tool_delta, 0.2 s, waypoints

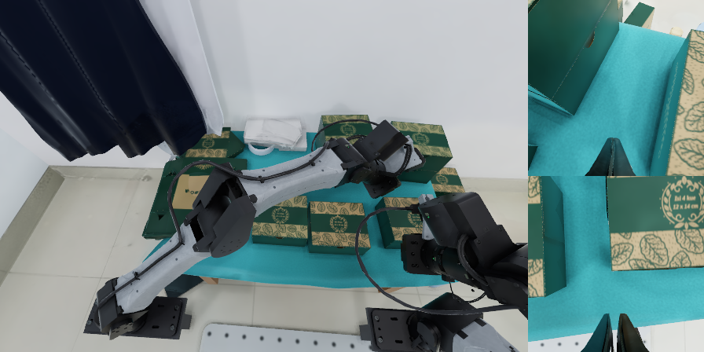R 289 507 150, 4 91 42, 100 -1 -7, 7. L 303 533 334, 69 69 22, 27 4 -96, 0. Camera 623, -2 83 55, 100 3 0

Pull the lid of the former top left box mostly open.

R496510508508493485499 L500500500500500500500
